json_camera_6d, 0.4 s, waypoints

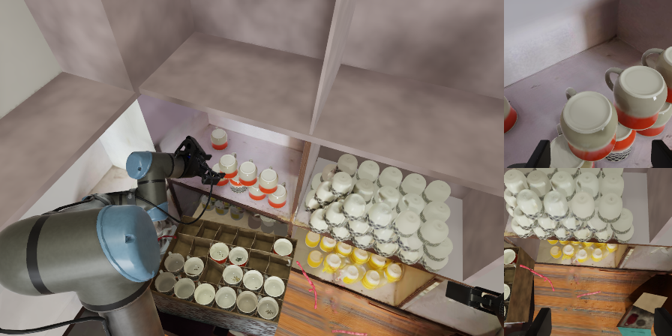R 408 232 572, 12 18 98, 96 24 -17, 88. L -120 -6 1090, 62 1 78, 56 69 -45, 87. Camera 1002, 0 -62 -78
{"right": {"position": [0.408, 0.232, 0.572], "rotation": [0.269, -0.952, 0.145, 0.955, 0.245, -0.166], "gripper": 0.088}, "left": {"position": [-0.120, -0.006, 1.090], "rotation": [0.541, -0.724, -0.427, 0.564, 0.689, -0.455], "gripper": 0.087}}

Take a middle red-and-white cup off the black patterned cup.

{"right": {"position": [0.408, 0.232, 0.572], "rotation": [0.269, -0.952, 0.145, 0.955, 0.245, -0.166], "gripper": 0.088}, "left": {"position": [-0.117, -0.020, 1.107], "rotation": [0.611, -0.670, -0.422, 0.406, 0.723, -0.560], "gripper": 0.087}}
